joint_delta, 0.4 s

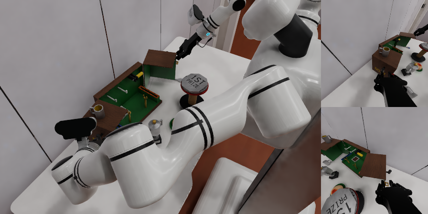R joints 89 65 -51 103 -57 -38 9, 413 -233 161, 53 30 -79, 50 -87 0, 25. L joints -39 -51 -6 -60 -15 -46 115, 412 307 160, 44 -57 -70, -77 -64 4, 24. Camera 6 583 849, 34 -56 -76, -85 -53 0

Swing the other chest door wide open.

R500500500500500500500499 L336586635431601522230501
